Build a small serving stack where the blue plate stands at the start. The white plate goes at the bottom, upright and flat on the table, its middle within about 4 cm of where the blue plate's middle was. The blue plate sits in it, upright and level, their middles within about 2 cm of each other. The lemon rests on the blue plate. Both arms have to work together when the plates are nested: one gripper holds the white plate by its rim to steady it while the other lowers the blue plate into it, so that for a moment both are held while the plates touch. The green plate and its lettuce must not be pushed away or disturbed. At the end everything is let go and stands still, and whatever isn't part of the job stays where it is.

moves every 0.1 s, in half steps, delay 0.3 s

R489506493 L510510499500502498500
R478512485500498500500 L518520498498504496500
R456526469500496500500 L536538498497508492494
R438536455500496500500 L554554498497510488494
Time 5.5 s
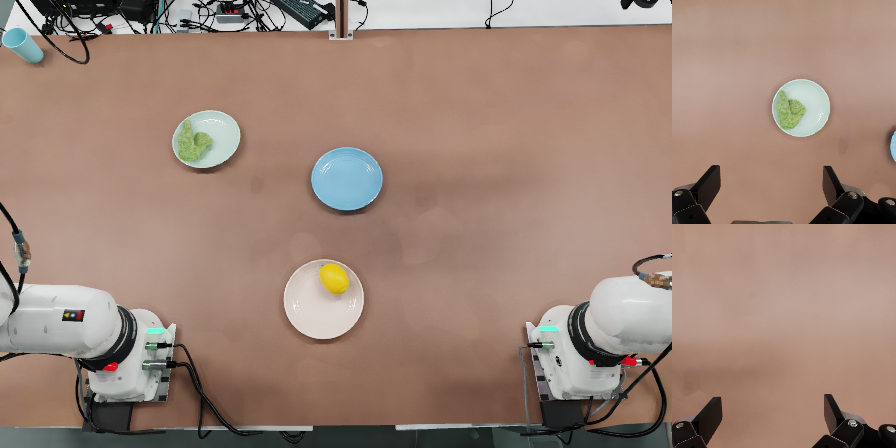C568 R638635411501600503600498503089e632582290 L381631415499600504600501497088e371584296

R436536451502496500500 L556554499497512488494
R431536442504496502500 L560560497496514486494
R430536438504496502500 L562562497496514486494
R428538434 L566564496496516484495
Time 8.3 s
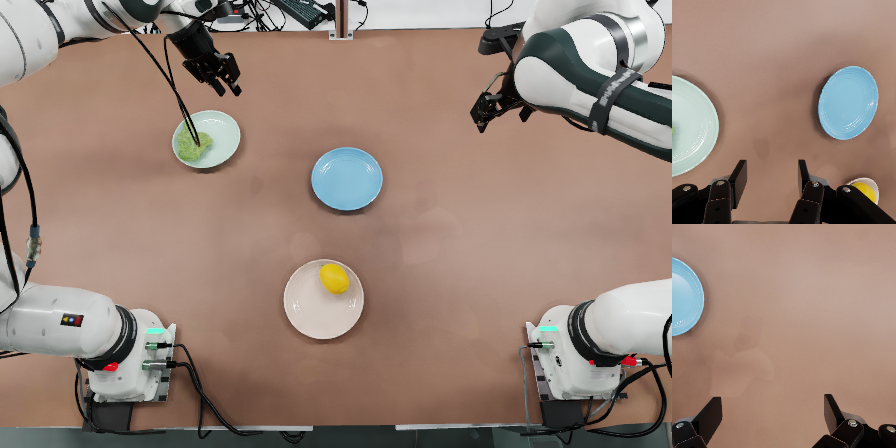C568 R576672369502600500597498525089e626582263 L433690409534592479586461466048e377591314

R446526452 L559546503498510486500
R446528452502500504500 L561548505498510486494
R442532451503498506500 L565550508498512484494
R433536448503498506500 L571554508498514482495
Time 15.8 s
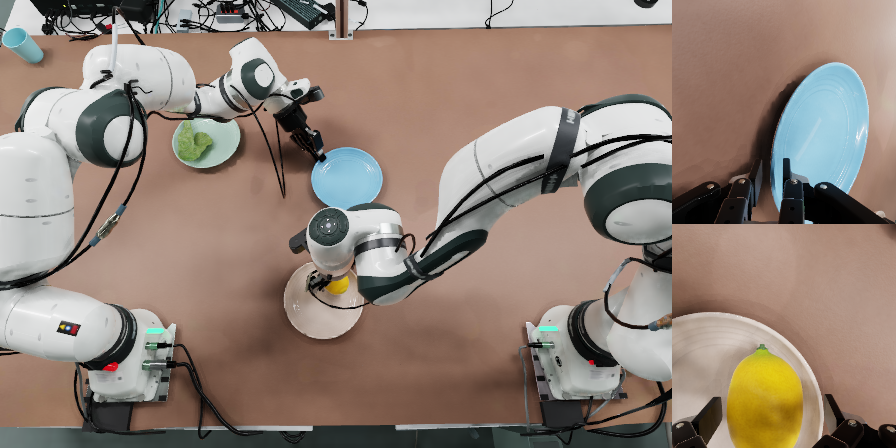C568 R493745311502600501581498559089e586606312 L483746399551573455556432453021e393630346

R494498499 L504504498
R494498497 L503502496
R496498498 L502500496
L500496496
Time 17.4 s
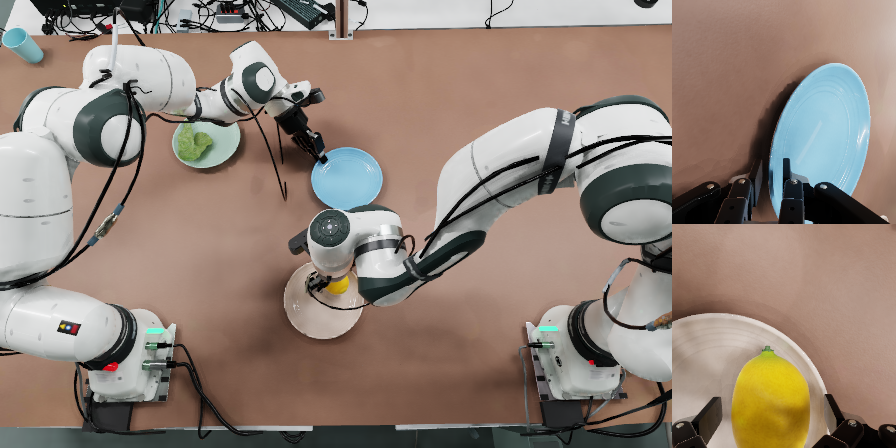C568 R492746311501600500581499559089e585607312 L483747398552574456556432452021e392629346

R502498502500500500460 L500502500498500500478
R502498502500500500460 L500502500498500500479
R502498502500500500460 L500502500498500500495
R502498502500500500460 L500502500498500500495
R502498502500500500460 L500502500498500500495
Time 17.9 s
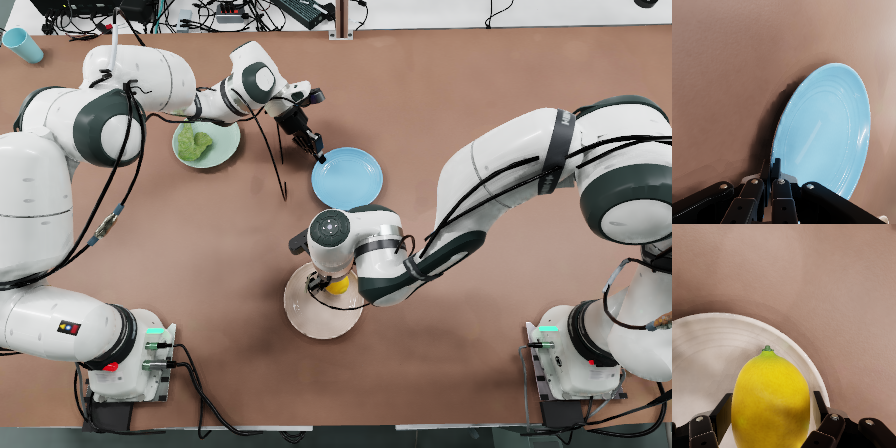C568 R492746311501600500581500559061e585607312 L483747398552574456556432452005e392629346

R502498502500500500460
R502498502500500500460
hold
hold
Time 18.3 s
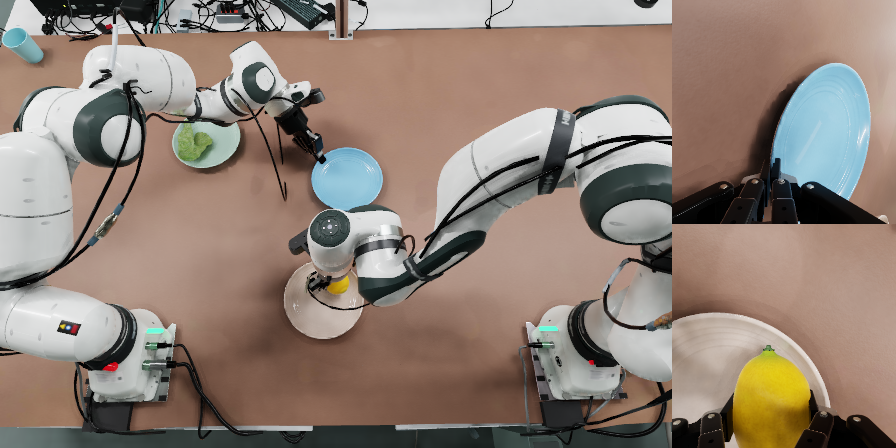C568 R492746311501600500581500559060e586607312 L483747398552574456556432452005e392629346

L502502504
L502502504
R502484500 L502498504
R502472500 L502494504
R502444504 L502494504
R503420508 L502496504
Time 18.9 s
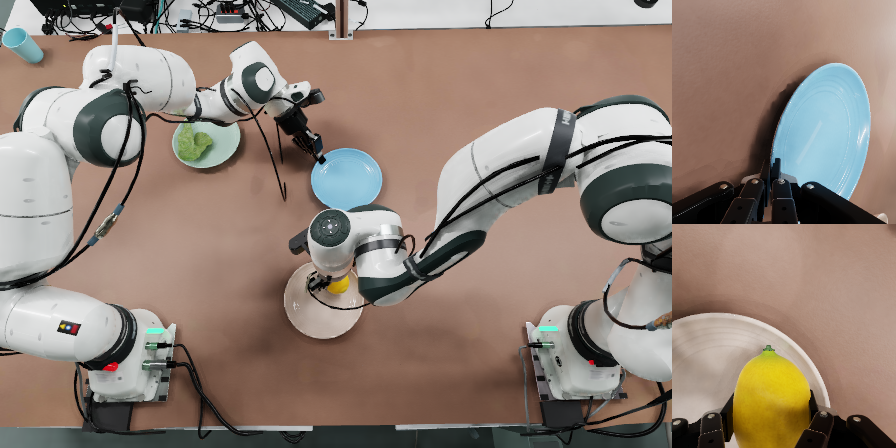C568 R492745311500600500581499559060e586606312 L483747398552573456556432453005e392630346

R507424505 L502496502
R511428527 L502496502
R515440544
R515446559494496497490
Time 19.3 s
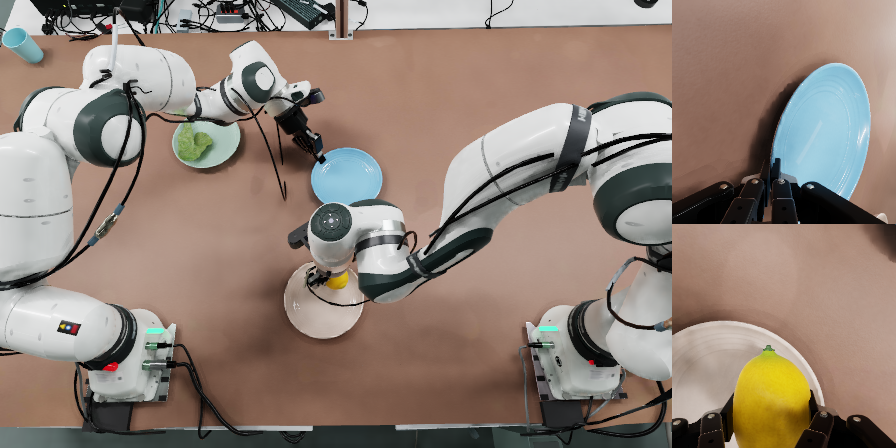C568 R491737314499600502582500557060e589603310 L483746398552573456556432453005e392630346

R515462571494496499490
R511474577494496499490
R508484580494496499490
R498490551492496497490
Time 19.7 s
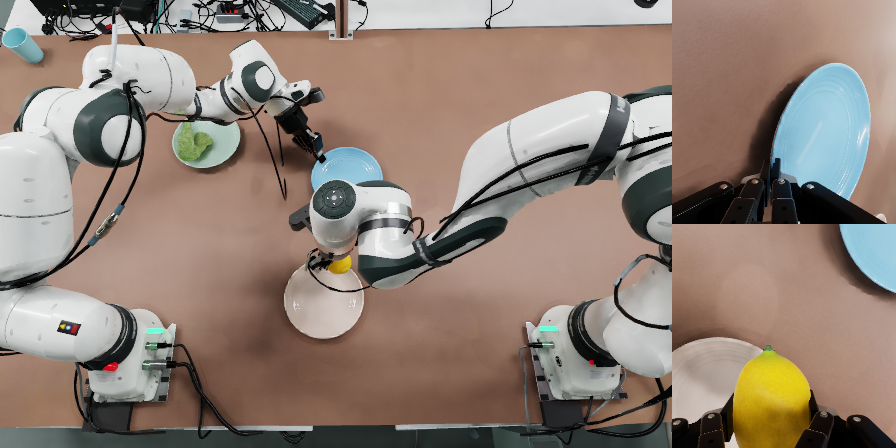C568 R494730323499600503582499557060e594599310 L483746399552573456556432453005e392630346

R495490555492496497490
R491492561492496499490
R491496576492496499490
R487500556492496499490
